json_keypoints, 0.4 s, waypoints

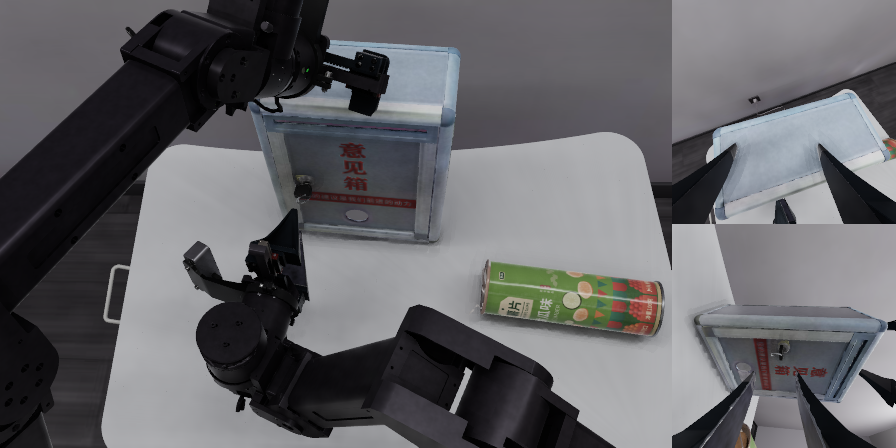R 374 105 136, 97 -23 -6, 7 1 100, 44. L 479 58 299, 63 -28 -72, -40 -92 1, 88. Camera -4 -1 845, 48 7 -88, 2 -100 -7
{"right": {"points": [257.9, 132.9, 143.9, 372.2, 105.0, 104.6, 376.5, 105.4, 167.9]}, "left": {"points": [402.7, 91.7, 385.6, 457.2, 8.6, 299.4, 500.1, 107.7, 298.6]}}

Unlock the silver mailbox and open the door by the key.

{"right": {"points": [282.8, 135.6, 138.7, 398.2, 103.3, 110.4, 398.9, 104.6, 165.9]}, "left": {"points": [399.2, 92.3, 364.0, 449.9, 10.6, 274.2, 493.0, 109.6, 273.5]}}
